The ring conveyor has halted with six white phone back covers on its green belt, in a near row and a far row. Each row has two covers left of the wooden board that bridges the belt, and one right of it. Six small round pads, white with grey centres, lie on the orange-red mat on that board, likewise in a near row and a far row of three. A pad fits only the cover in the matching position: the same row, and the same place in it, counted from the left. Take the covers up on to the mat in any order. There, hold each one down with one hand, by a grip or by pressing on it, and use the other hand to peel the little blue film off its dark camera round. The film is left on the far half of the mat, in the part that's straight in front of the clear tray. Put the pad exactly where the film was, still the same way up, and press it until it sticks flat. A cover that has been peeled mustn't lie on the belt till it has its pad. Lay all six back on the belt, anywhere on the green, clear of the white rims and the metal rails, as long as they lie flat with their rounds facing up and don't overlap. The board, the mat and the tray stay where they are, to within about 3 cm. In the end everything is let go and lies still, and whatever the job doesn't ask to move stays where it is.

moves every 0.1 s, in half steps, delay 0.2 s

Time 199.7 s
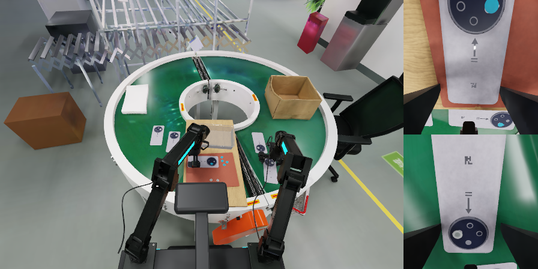C549 R608727390500600506401499514082 L498712386489599502504502400082

R506500499 L502480494498500469500
R504500498 L508476496499500457500
R504500498 L520474500501504451500
R503480500 L527474497502506450500
R501460498500504500500 L524476498502504450500
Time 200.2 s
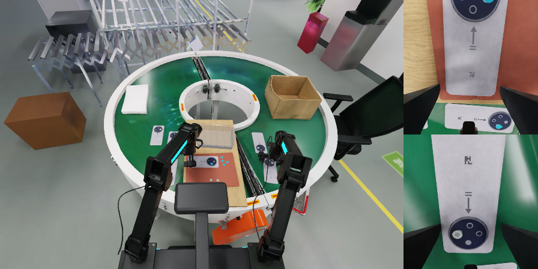C549 R608727390500600506401499514083 L495710385504600500506500400083

R477446498500516500500 L524476500502504452500
R455436497502528501500 L524476500503504455500
R454444499502526501500 L526478499503504465500
R447454499502528501500 L522480501515538479500
R437462494500532500500 L522484501531570488500
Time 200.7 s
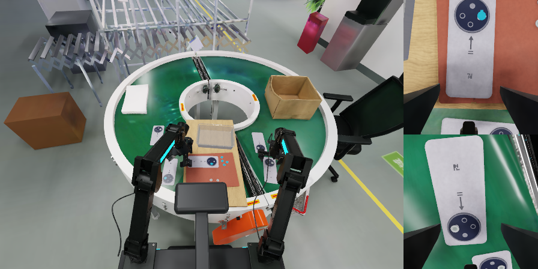C549 R604719389500600504403499525083 L495707384534594501506498400083

R443466494500530500500 L520490497530572492500
R437470494500530500500 L516494494532576493500
R434472492500534500500 L517492497536584494500
R443474491501530498500 L517492497532576493500
R437476492501530498500 L517492497535578493500
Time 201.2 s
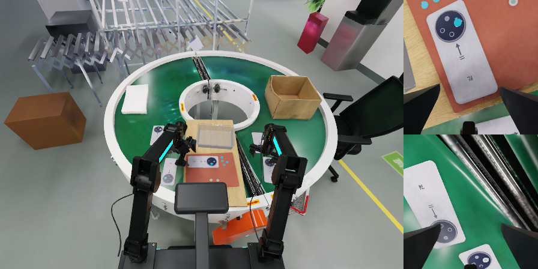C549 R590712388500600503412499547083 L496705384538593501459518410083

R434476492500532500500 L515494496536586494500
R445478490500530500500 L518492498532578493500
R440478491500530500500 L517490500535578493500
R434478492501534498500 L518496496536584494500
R441480492501530498500 L517494497532576493500
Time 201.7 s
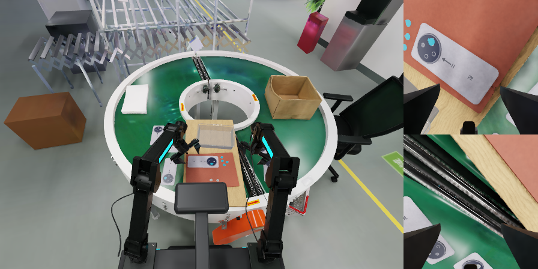C549 R575709387500600502425499566083 L496705384538592502417535456083

R439478493501530498500 L519490501535578493500
R436478493501534498500 L518492498537586492500
R444480492501530498500 L518494498532578493500
R440484491501530498500 L518492498535578493500
R434486492500534500500 L520494497537586492500
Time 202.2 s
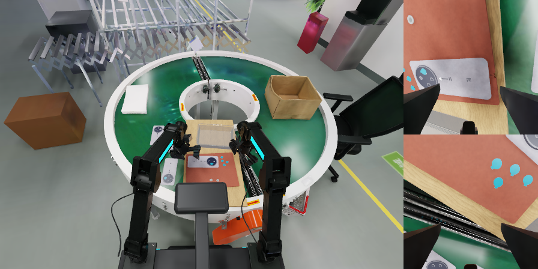C549 R559706385500600501442499582083 L496705384538592502409537520083

R443488494500530500500 L521492498535576493500
R441490490498530499500 L522486501536578491500
R434490489498534499500 L522486501539586494500
R441492490498530499500 L520486500535578493500
R441496487498530499500 L518488498533578492500
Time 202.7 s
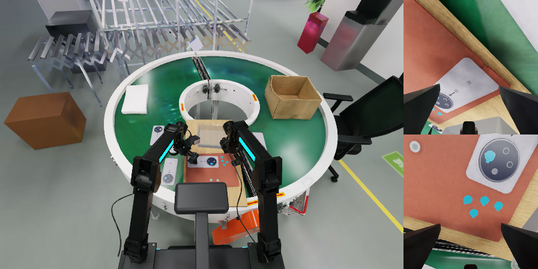C549 R544704384500600501463499593083 L495706384538593502439524575083

R444496489498530499500 L520488497533576492500
R450496491498528499500 L520488497530570492500
R463496490498520499500 L520488500521550491500
R474502491498516499500 L520494500513526489500
R477506494500514500500 L521502498505512489500
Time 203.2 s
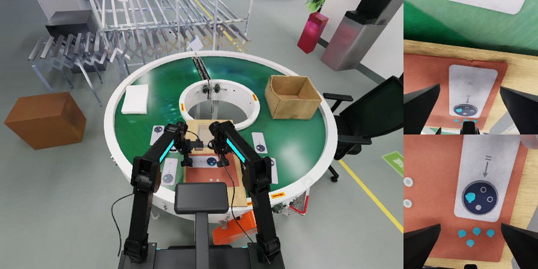C549 R530704383500600501483499599083 L495706384538593502488503599083

R479508495500512500500 L523502499501506488500
R479506495500508500500 L522498501501504488500
R482506494500508500500 L521500498500504490500
R484504496500508500500 L522502496500504490500
R485504497500506500500 L521502498500504490500
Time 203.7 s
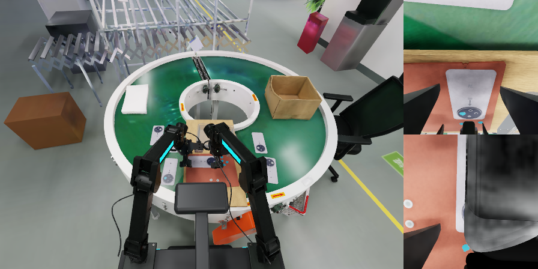C549 R525707382500600500493500600083 L495708384538593502495499600083

R485504494500506500500 L521502498500504490500
R488500496 L521500498500504490500
R492498497 L521498498500504490500
R495498496 L521494498500504490500
R497498498 L521494498500504490500
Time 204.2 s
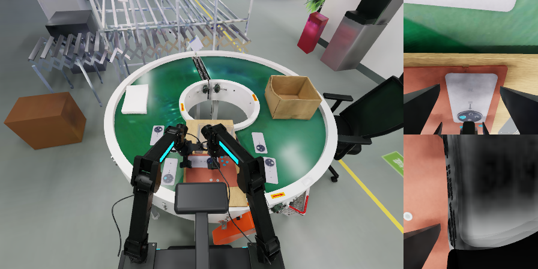C549 R522708382499600500498500600083 L495710384538593502495499600083

R498498496 L522494496500504490500
R498496496 L522494496500504490500
R498496496 L520494497500502490500
R500496497 L511496498500500493500
L506496499
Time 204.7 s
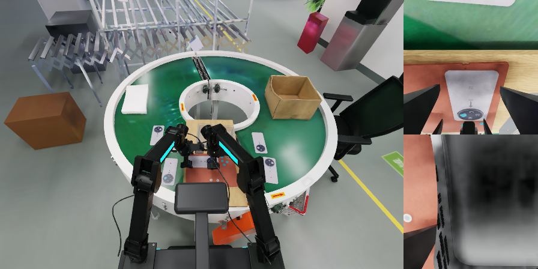C549 R522709382499600500498500600083 L497710384540592502496499600083

L503494500
L502496501
hold
hold
hold
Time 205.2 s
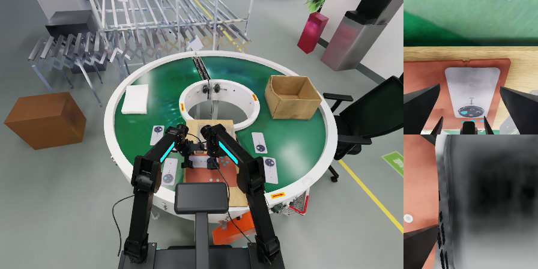C549 R522708381499600500498500600083 L498709384542591502497499600083

hold
L502504501
L503510502
L505514504
L503514502
L502516501
L501518498
L501514498
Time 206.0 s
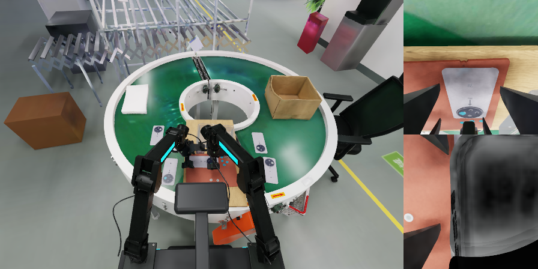C549 R522708381500600500498500600083 L498710385542591503497498600083

L500510500
L500506500
L500506500
L498508499
L498508499
L498506499
hold
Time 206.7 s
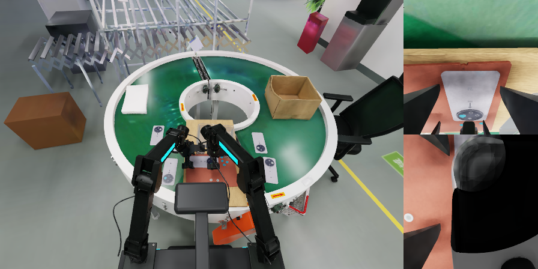C549 R522708381500600500498500600083 L498712385542591503497499600083

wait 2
R500500500500500500460 L500504500499502502475
R500500500500500500460 L500504500499502502475
R500500500500500500460 L498502503502502501485
R500500500500500500470 L499502502502500501485
R500500500500500500483 L499502502502500501485
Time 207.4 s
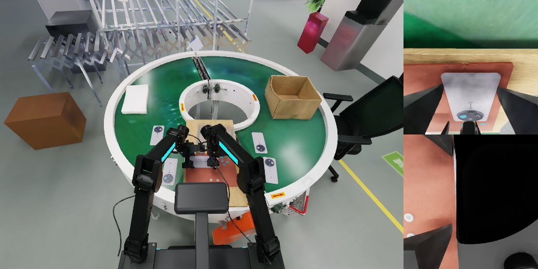C549 R522708381500600500498500600044 L499712384543590501496500600074

R500500500500500500494 L499502504
R502506501 L499500504
R503512502
R501514506 L499500504
R500510507
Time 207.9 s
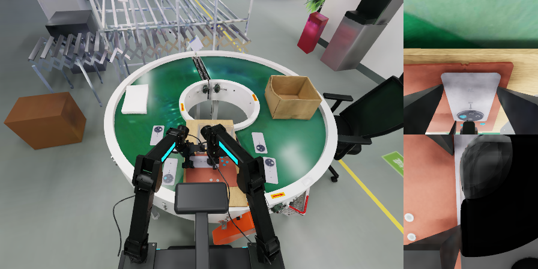C549 R522709381500600499498501600021 L499712384543590501497500600074

R501510506
R500514503
R499510504
R499504504
R499504504
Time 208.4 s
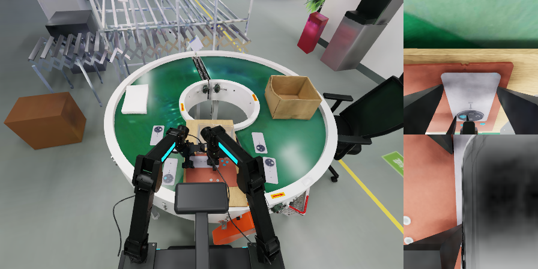C549 R522711381500600500498500600020 L499712384543590501497500600074

R499504504
R499504504
R499504504
R499504504
R499504504
R499504504
R500504503
R500504503
R499504502
R499502502
R499502502500502500480
R500502503500502500480
R501504496498500499489
R500502497498500499489
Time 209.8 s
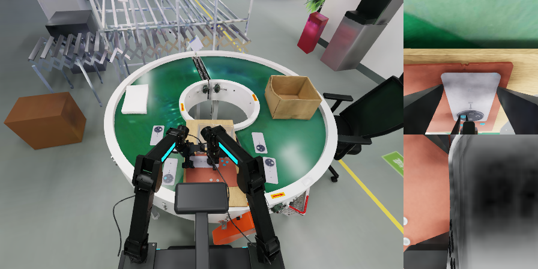C549 R522711382499600501498499600011 L499712384543590501497500600074

R501488498498500499489
R504474498498498499490
R532470511498488499490
R557468524500480500490
R556478518498482499490
R549488513497478498490
